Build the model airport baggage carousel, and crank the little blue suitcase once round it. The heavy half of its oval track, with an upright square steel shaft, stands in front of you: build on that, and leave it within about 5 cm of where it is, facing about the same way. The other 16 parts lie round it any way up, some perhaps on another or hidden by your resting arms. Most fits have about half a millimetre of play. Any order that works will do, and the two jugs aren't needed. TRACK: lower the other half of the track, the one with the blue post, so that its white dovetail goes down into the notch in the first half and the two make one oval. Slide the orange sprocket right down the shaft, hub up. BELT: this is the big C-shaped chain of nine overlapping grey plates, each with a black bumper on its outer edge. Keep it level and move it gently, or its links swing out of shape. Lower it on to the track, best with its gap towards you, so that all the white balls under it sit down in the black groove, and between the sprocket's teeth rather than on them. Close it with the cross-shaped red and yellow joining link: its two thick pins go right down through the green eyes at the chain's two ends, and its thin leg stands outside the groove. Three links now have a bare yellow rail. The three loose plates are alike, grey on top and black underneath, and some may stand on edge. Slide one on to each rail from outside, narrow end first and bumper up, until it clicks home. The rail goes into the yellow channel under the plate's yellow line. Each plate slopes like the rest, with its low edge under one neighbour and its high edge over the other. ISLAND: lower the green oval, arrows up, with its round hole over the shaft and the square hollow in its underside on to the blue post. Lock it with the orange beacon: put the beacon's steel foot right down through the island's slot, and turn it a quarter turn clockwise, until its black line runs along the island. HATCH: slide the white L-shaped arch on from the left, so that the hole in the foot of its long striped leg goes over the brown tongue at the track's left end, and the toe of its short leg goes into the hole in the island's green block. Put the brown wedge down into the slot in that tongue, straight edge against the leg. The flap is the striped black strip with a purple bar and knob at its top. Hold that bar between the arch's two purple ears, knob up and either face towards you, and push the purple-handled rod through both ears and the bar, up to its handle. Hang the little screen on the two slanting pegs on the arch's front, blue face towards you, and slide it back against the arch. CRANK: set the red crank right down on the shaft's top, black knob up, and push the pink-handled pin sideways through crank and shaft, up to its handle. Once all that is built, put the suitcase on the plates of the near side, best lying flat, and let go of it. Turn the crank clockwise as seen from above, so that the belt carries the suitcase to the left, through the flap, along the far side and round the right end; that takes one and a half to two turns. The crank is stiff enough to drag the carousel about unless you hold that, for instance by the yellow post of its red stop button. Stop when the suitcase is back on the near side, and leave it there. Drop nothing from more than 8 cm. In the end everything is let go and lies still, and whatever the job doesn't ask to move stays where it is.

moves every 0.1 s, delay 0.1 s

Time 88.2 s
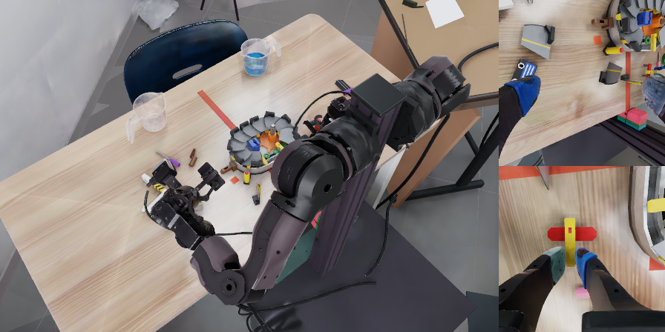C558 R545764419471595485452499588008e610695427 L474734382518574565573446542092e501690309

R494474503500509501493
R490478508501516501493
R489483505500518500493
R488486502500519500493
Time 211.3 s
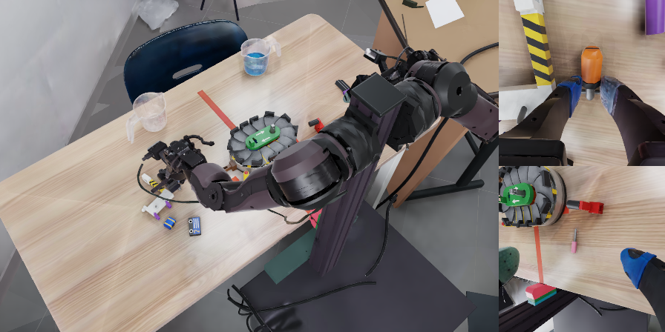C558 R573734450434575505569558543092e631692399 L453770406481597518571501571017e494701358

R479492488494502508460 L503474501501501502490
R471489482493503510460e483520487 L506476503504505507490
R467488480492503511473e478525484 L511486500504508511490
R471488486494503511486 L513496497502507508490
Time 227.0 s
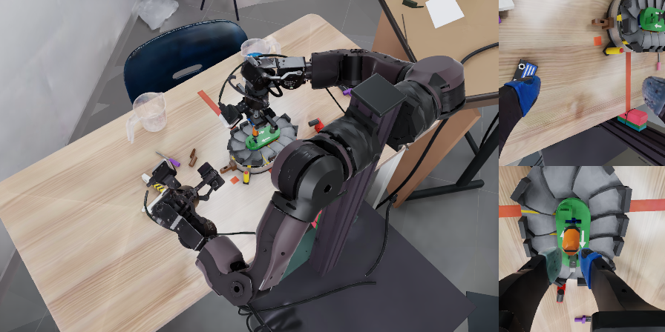C558 R507740433500600502446499584015e562684432 L474734382517574565572446543092e504694311

hold
hold
hold
R500501500
R500502501500500499490
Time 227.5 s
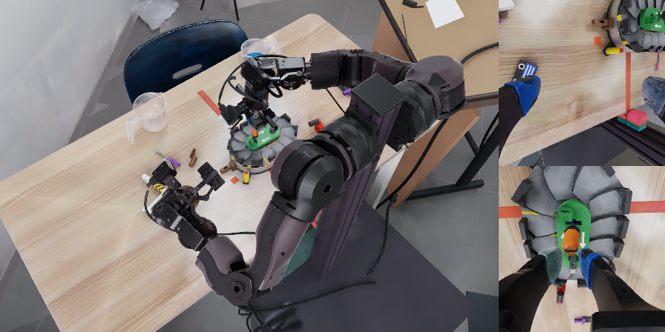C558 R507740433500600502446498584015e561684431 L474734382517574565572446543092e504694311

R500503501
R499503500
R499502500
R500502500
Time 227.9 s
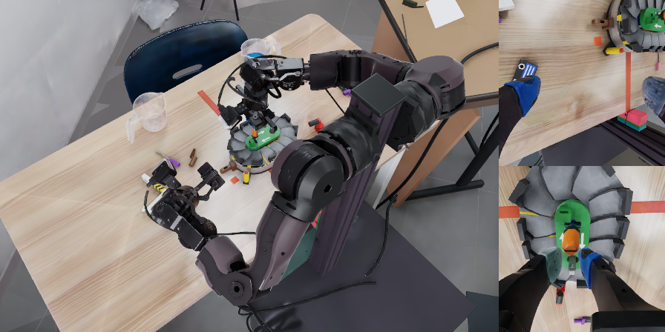C558 R507742433501600502446499584015e561684431 L474734382517574565572446543092e504694311

R500502500
R500502499
R500502499
R500503500
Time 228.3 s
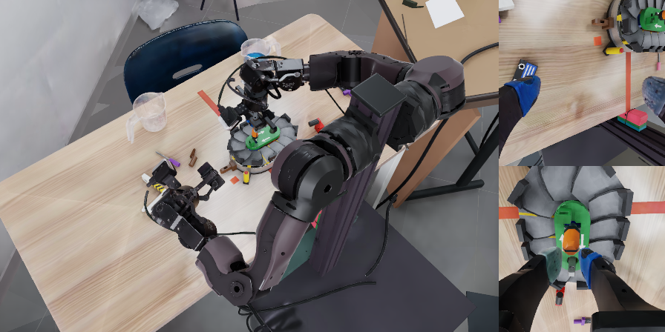C558 R507742433501600502446499584015e561685431 L474734382517574565572446543092e504694311

R500503500
R501502500
R500503500
R500505500
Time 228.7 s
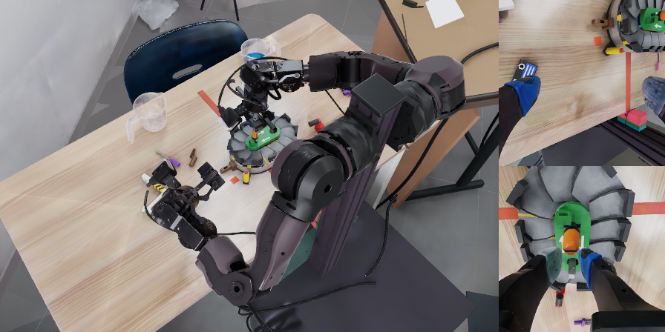C558 R507743433501600502446499584015e560685430 L474734382517574565572446543092e504694311

R500506500
R501506500
R500504500
hold
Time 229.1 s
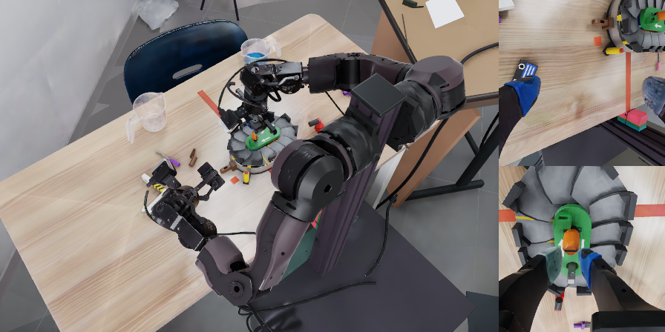C558 R507745433501600502446499584015e560685430 L474734382517574565572446543092e504694311

hold
hold
hold
R500502500
R500504500
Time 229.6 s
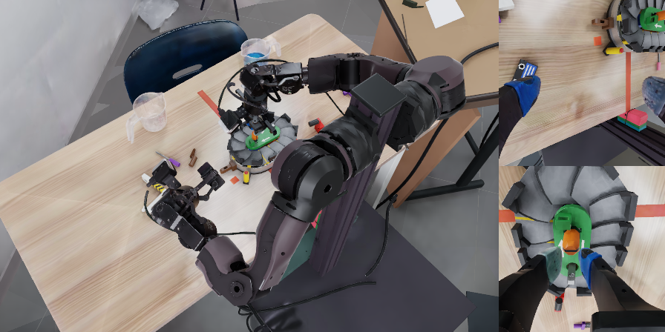C558 R507746433501600502446499584015e560686430 L474734382517574565572446543092e504694311

R500505500
R500504500
R500502500
hold
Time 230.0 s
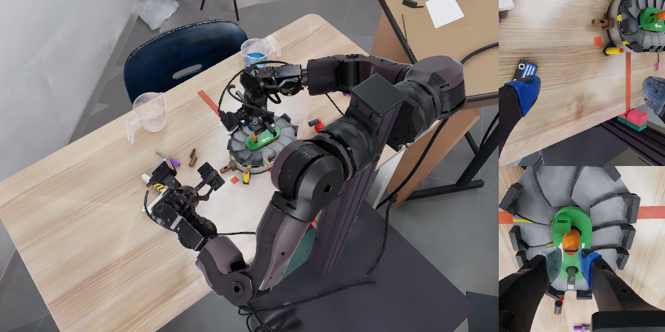C558 R507747433501600502445499584015e560686429 L474734382517574565572446543092e504694311

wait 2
R500501500500506500490
R500501500500513500490
R501501499500516500490
R501501500500516500490
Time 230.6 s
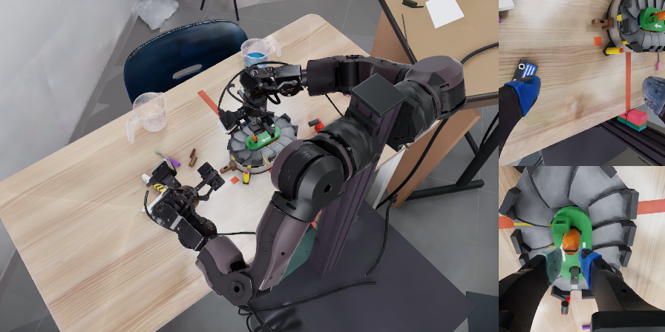C558 R507747433501600502457499590015e560686429 L474734382517574565572446543092e504694311

R500501499500515500490
R500501499499515500490
R500501499499516500490
R501501500499516500490e501506496
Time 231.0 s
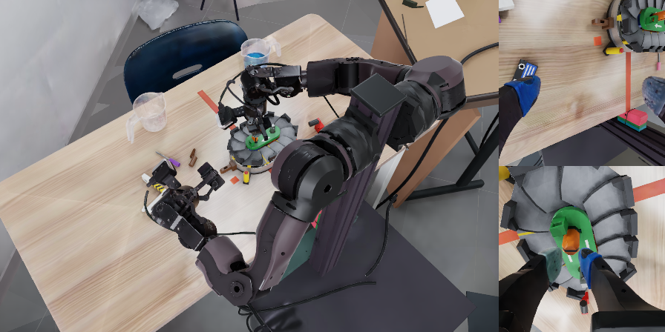C558 R507747433502600502477498597015e560687428 L474734382517574565572446543092e504694311

R501501499500515500490
R500501499500516500490
R500501499499515500490
R500501499499515501490
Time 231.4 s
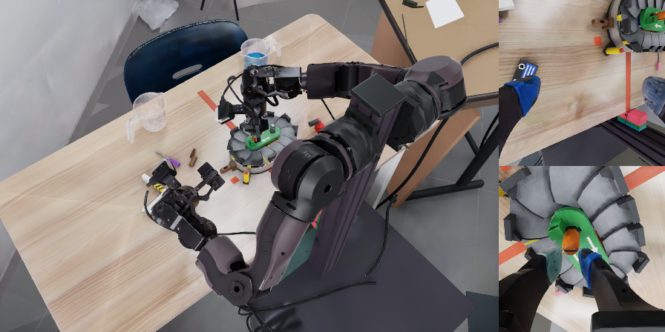C558 R507747433502600502498498600015e560689427 L474734382517574565572446543092e504694311

R501501499499516501490
R500501499500515500490
R500501498499515500490
R500501499499515500490
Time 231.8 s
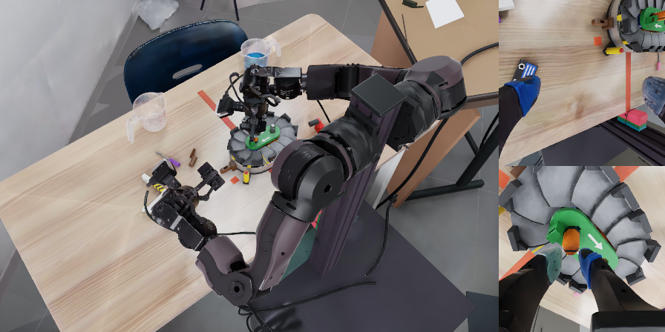C558 R507747433502600501520498598015e560689426 L474734382517574565572446543092e504694311

R500501499499515500490
R500501499500515500490e500497503
R500501499500516500490e501497503
R500501501500515501490
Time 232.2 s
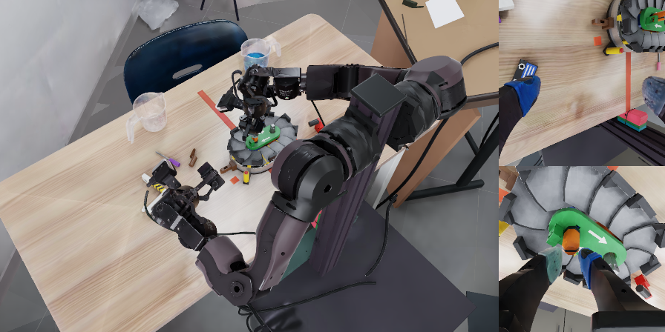C558 R507747432503600501541498591015e559689426 L474734382517574565572446543092e504694311

R500501501500515501490
R499501499499515501490
R499501498499515501490
R500501499500515500490
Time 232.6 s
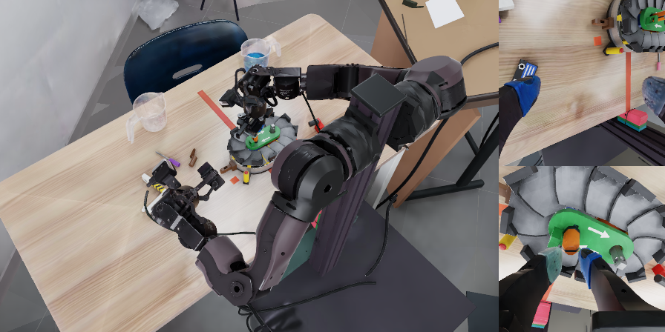C558 R507747432502600500559499581015e559689426 L474734382517574565572446543092e504694311

R500501499500515500490
R500501499499515501490
R500501499499515501490
R499501499499515500490
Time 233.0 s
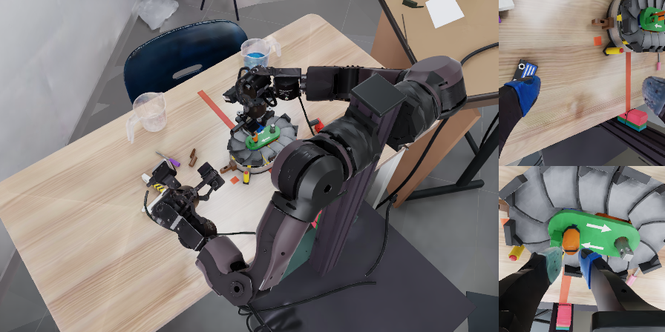C558 R507747432502600500575499566015e559691424 L474734382517574565572446543092e504694311

R499501499500515500490
R499501499500515500490
R499501498499510501490
R499502496498505502490
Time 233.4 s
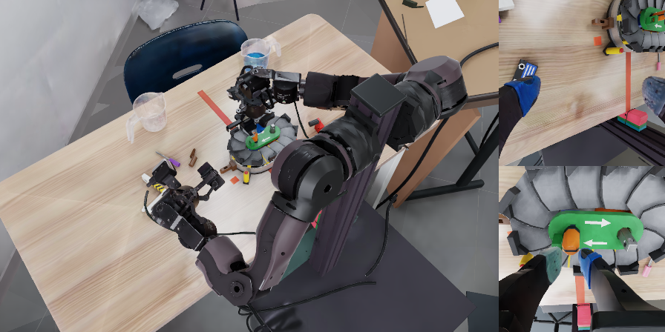C558 R507747432502600500585498553015e559693421 L474734382517574565572446543092e504694311

hold
hold
hold
hold
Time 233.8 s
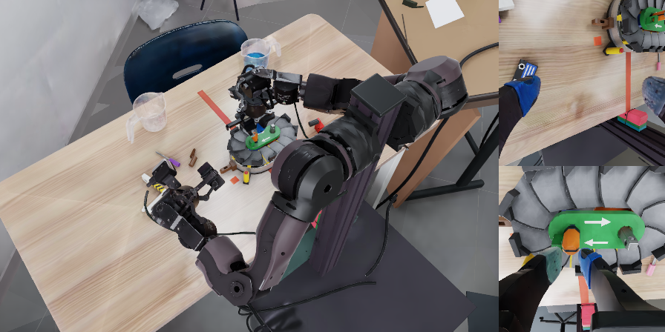C558 R507747432502600500586499551015e559694419 L474734382517574565572446543092e504694311

R500501499499500500514
R500501500500500500512
R500500500500501500509
hold
hold
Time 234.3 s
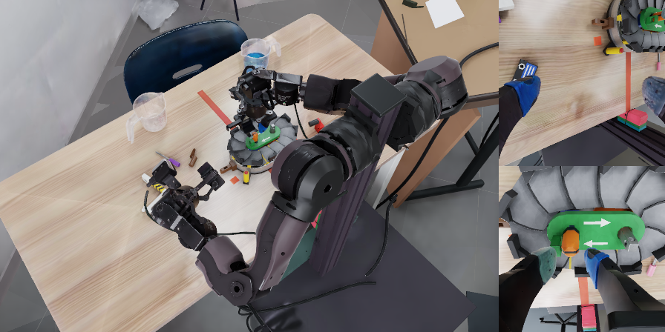C558 R507748432502600500586498551026e559695419 L474734382517574565572446543092e504694311

hold
R499494501
R499490501
R498486500
R499484500
R498489500
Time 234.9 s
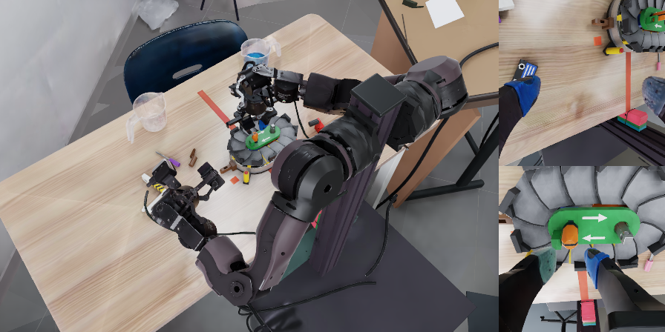C558 R507743432502600500586498551026e559695419 L474734382517574565572446543092e504694311

R498496500
hold
hold
L498501500499502505500
L496503500497503510500
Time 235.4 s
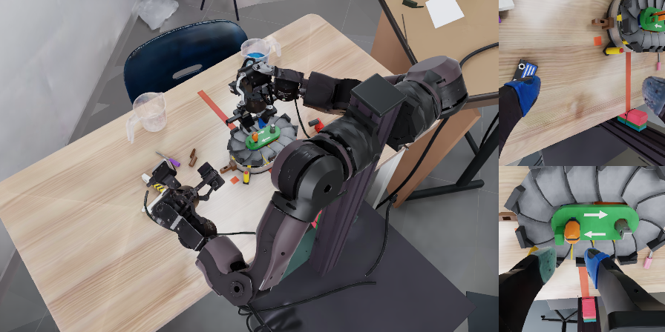C558 R507742432502600500586499551026e559695419 L473735381515575564574448543092e504694311

L495504501495504514500
L496506501494506516500e503504502
L496507501494507517500e504504502
L496506503496507516500
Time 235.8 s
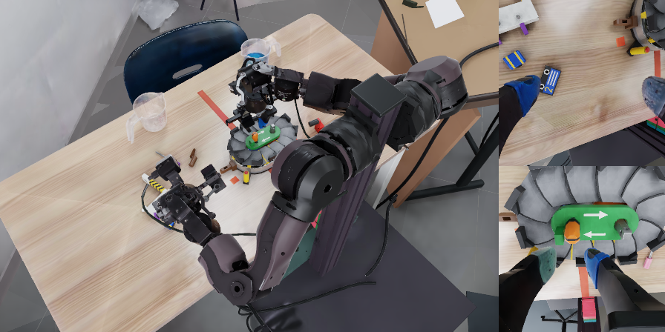C558 R507742432502600500586499551026e559695419 L470737381501582557586470541092e504695311

L497505503496508516500
L496505502496509516500
L497505502496510516500
L497506501496510516500
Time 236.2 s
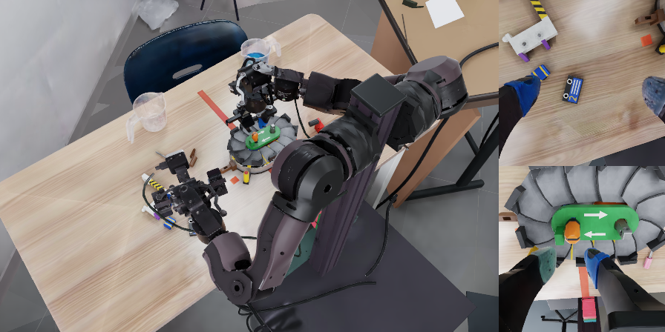C558 R507742432502600500586499551026e559695419 L468739383487584553595495532092e505695311

L498506501497511515500
L498507500496511515500
L497507500496512515500
L498506501496513515500
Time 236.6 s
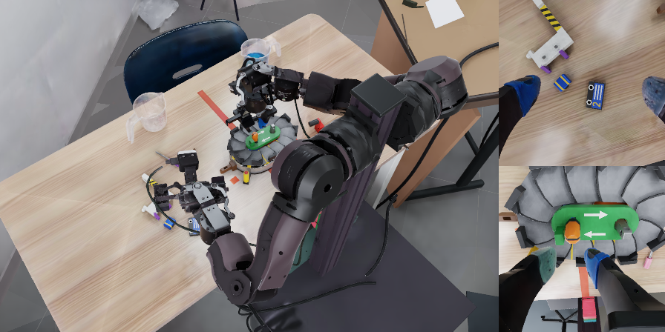C558 R507742432502600500586499551026e559695419 L466741384476581553597518517092e505694311

L496506500496512514500
L497507499496513514500
L496507499496513514500
L497508498495514513500
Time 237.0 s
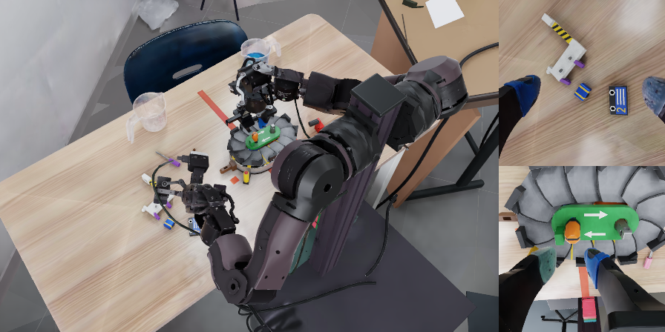C558 R507742432502600500586499551026e559695419 L464742385468577555592539499092e504693310

L497507499495514513500
L496507498495514513500
L496506499495514512500
L494506499495514512500
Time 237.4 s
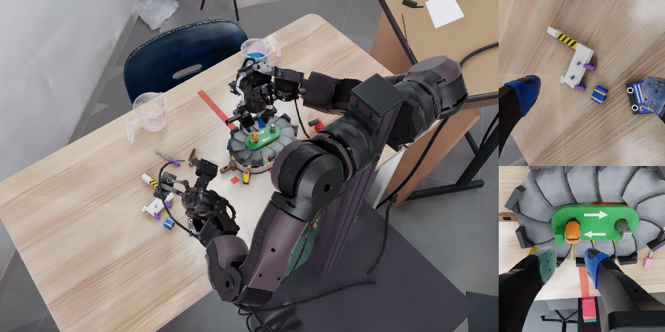C558 R507742432502600500586499551026e559695419 L463745384465574557581554478092e502690309

L494505500495515512500
L493505500495515512500
L493504500495514512500
L493504500494514512500
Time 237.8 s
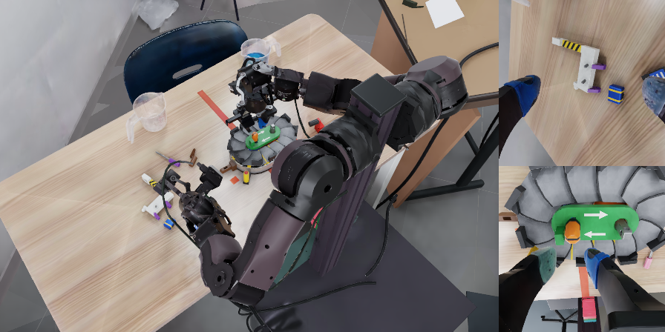C558 R507742432502600500586499551026e559695419 L461747385465572560564565459092e499688310

L496502500497509507500
L497500500499503502500
hold
hold
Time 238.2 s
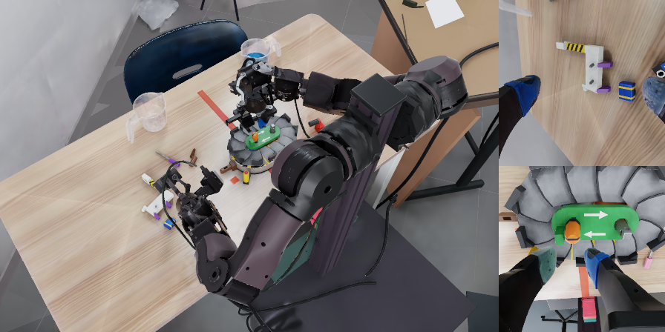C558 R507742432502600500586499551026e559695419 L460747385466572561557567453092e497687310

hold
hold
hold
hold
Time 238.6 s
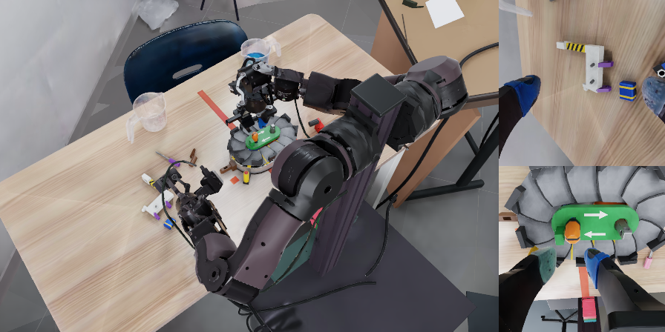C558 R507742432502600500586499551026e559695419 L460747385466572560556567452092e496687311

hold
L498502500497506505500
L496504501495512509500
L494504501494515510500
L493502502494515511500
L492502502494515511500
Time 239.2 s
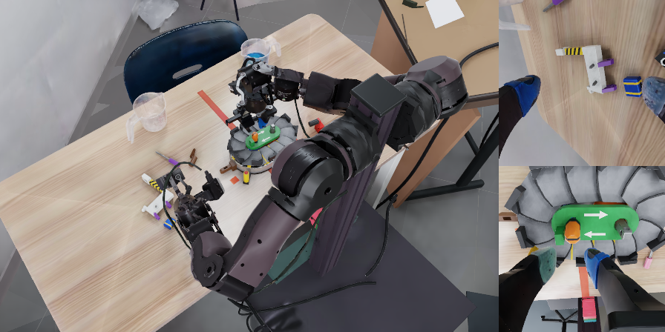C558 R507742432502600500586499551026e559695419 L459750385469573560536568436092e494686312

L493503503494515510500
L493502502493514510500
L493501503493514510500
L493502503492514510500
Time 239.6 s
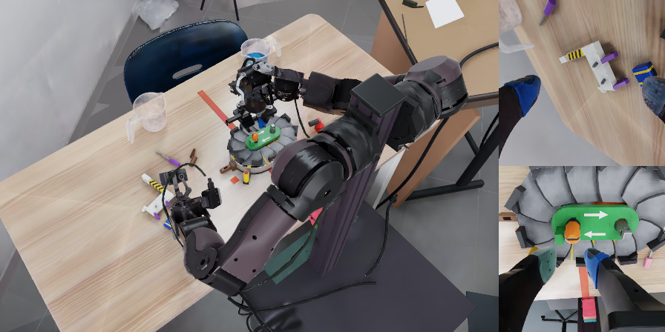C558 R507742432502600500586499551026e559695419 L457751385472576559512564424092e491685314

L493503502491514509500
L494502503491514508500
L493502503492513509500
L493502503492512509500
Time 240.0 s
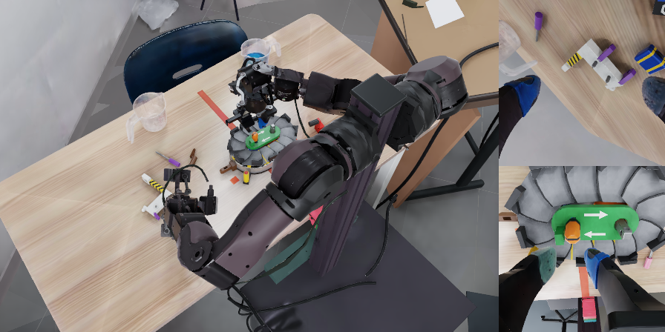C558 R507742432502600500586499551026e559695419 L455753385474580554488553416092e489685317

L495502503491511507500
L495502503491511507500
L494502504491512508500
L495503504490512508500
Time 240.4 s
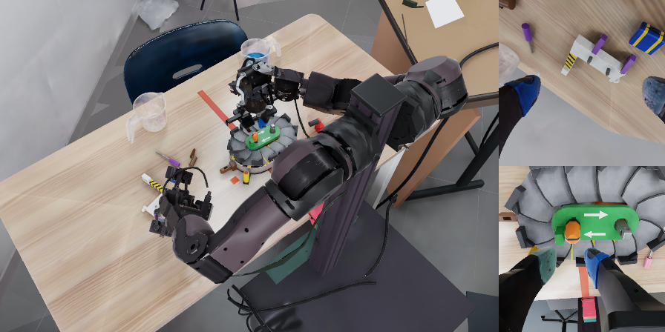C558 R507742432502600500586499551026e559695419 L452755384473585546468537413092e486684320

L496503506490511507500
L496503506489511507500
L496503505489512508500
L496502506489512508500e489494516
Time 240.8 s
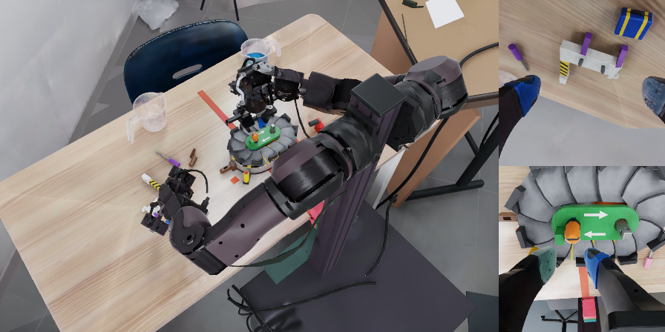C558 R507742432502600500586499551026e559695419 L450757385470589535451517415092e484684325

L496503505488510508500e487490519
L494500506490509508500
L494498508493508507500
L498498507496504503500
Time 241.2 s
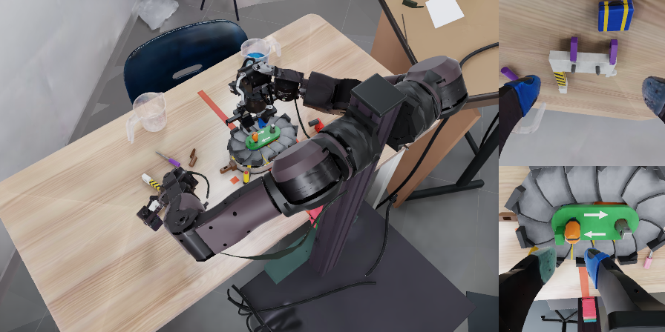C558 R507742432502600500586499551026e559695419 L449758385465591524440499420092e480682330

L500498505
L500499505
L502501503
L502501503
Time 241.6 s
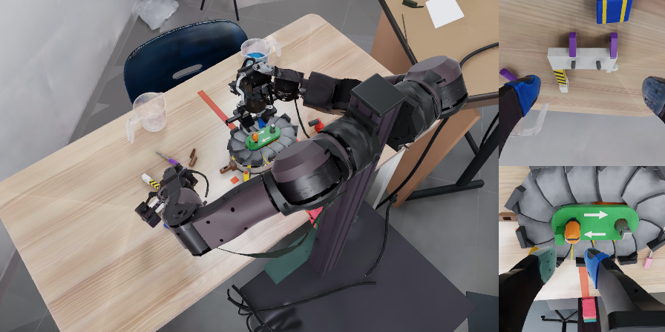C558 R507742432502600500586499551026e559695419 L448758386465591524440497420092e480681332

L502500502
L502500502
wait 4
L499507504501501500500
L497513508
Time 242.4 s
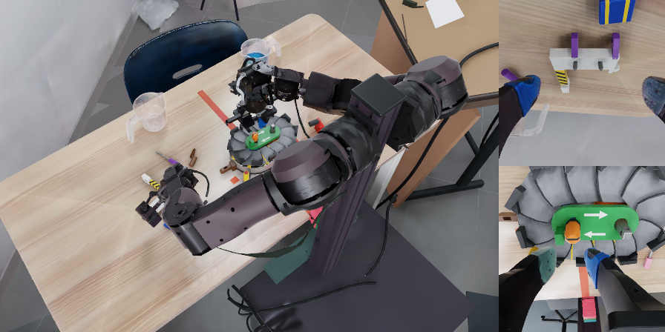C558 R507742432502600500586499551026e559695419 L448759387465591524439498421092e480682333

L498510506
L499509506501500500500
L497509506
L498510505
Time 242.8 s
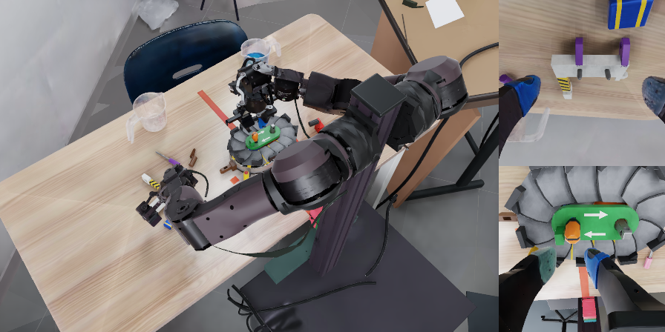C558 R507742432502600500586499551026e559695419 L447763389465590525439498421092e480685336

L499506503
L499505502
L498506502
L498507503
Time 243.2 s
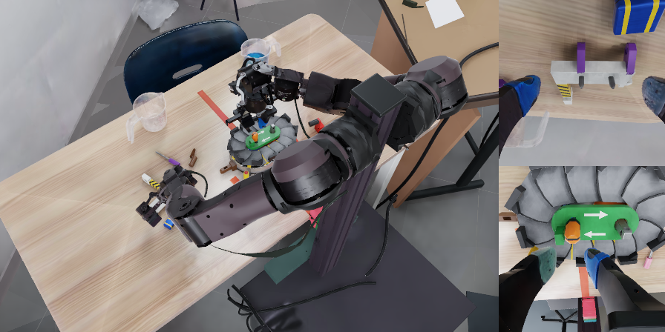C558 R507742432502600500586499551026e559695419 L446765390465590525439498421092e481686338

L498507503
L497506503
L498504502501501501460
L499501502501501501460
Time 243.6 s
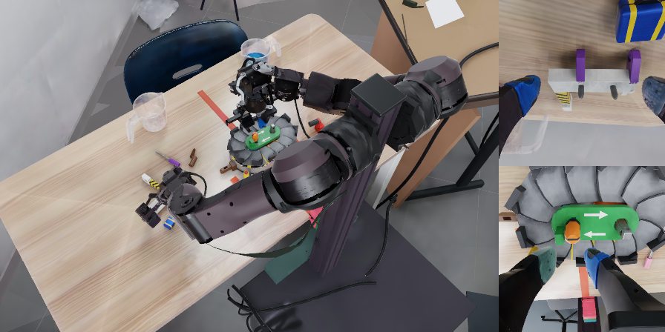C558 R507742432502600500586499551026e559695419 L445768390465590525439498421078e481688340

L501500501501500500460
L501501500501500499460
L500500500500500500460
L500500501500500500460
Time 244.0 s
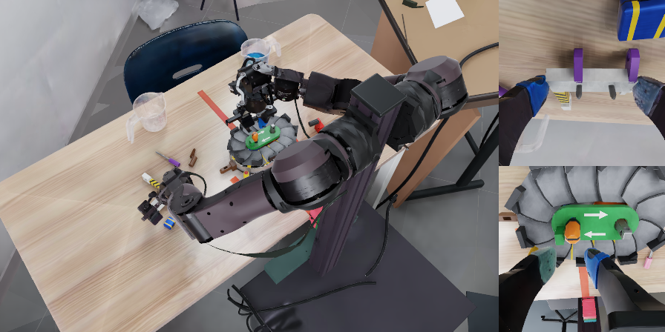C558 R507742432502600500586499551026e559695419 L445768391464590526438498421076e481688340

hold
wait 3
R507498513500500504540 L501489500501499499490
R514496526500501509540 L502477501
R516499525500502506540 L498479500
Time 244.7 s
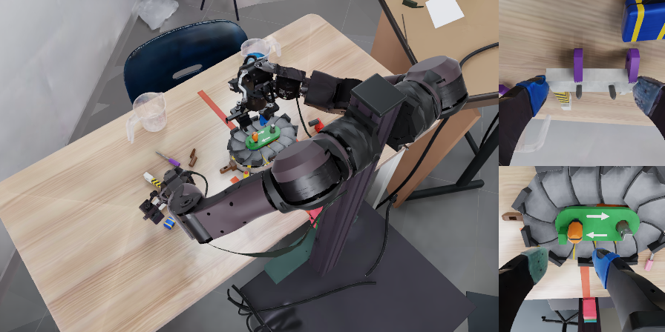C558 R507740435494600499585506552059e562696421 L448765391467591525438499421076e481687339

R524502522501503506534 L495486501504494498490
R527499519500502510521 L500493502506491495490
R534499525500503511508 L503494503507490494490
R539501523501503510500 L504496500505490494490
